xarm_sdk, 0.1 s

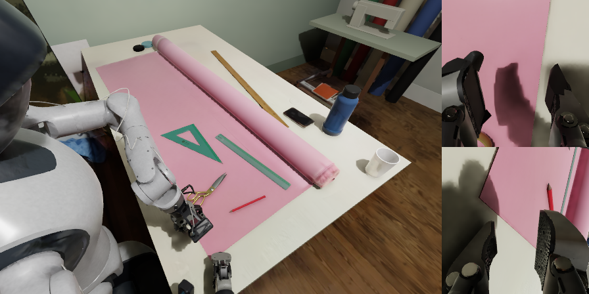R 322 -255 26, 44 80 -39, 28 30 91, 30. L 312 -138 29, 26 -39 -88, -97 -9 -24, 46. Camera 216 -409 748, 39 55 -74, 82 -58 0
right.set_servo_cartesian([321.6, -255.1, 26.2, 113.4, -5.2, 148.8])
right.set_gripper_position(213)
left.set_servo_cartesian([312.0, -137.9, 29.2, -164.7, -23.5, -90.9])
left.set_gripper_position(322)

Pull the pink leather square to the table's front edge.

right.set_servo_cartesian([321.6, -255.1, 26.2, 113.5, -5.2, 148.8])
right.set_gripper_position(207)
left.set_servo_cartesian([313.0, -138.5, 27.2, -164.7, -23.5, -91.0])
left.set_gripper_position(318)
